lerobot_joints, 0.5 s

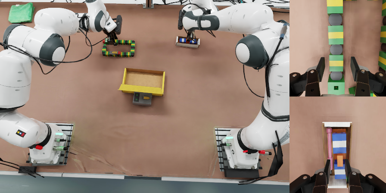R joints 19 43 1 -90 -1 134 -62, 660 -282 63, 0 0 -100, 99 -11 0, 30. L joints -25 49 3 -87 -19 139 82, 653 210 25, -1 -20 -98, -100 4 0, 50. Camera -142 -15 1094, 35 1 -94, 2 -100 -1
{"right_j1.pos": 19.2, "right_j2.pos": 42.5, "right_j3.pos": 1.4, "right_j4.pos": -89.8, "right_j5.pos": -1.2, "right_j6.pos": 133.5, "right_j7.pos": -62.4, "right_grip.pos": 34, "left_j1.pos": -24.6, "left_j2.pos": 49.0, "left_j3.pos": 2.6, "left_j4.pos": -87.0, "left_j5.pos": -19.5, "left_j6.pos": 138.6, "left_j7.pos": 82.3, "left_grip.pos": 57}

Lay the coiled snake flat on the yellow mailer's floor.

{"right_j1.pos": 19.2, "right_j2.pos": 42.5, "right_j3.pos": 1.4, "right_j4.pos": -89.8, "right_j5.pos": -1.2, "right_j6.pos": 133.5, "right_j7.pos": -62.4, "right_grip.pos": 34, "left_j1.pos": -24.6, "left_j2.pos": 49.4, "left_j3.pos": 2.5, "left_j4.pos": -87.0, "left_j5.pos": -19.8, "left_j6.pos": 139.3, "left_j7.pos": 82.4, "left_grip.pos": 57}
